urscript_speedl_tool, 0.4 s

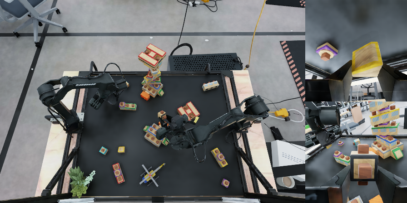R 49 866 304, -61 25 75, 79 29 55, 31. L -311 947 470, -44 86 25, -49 0 -87, 31. Camera 1010, 0 91 41, 100 0 0

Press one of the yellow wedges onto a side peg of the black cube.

speedl(in_tool([-0.017, -0.073, 0.024, 0.06, 0.28, 0.49]), a=5) # right
rq_move(255) # right
speedl(in_tool([-0.001, 0.001, 0.000, 0.00, 0.00, 0.00]), a=5) # left
rq_move(255) # left
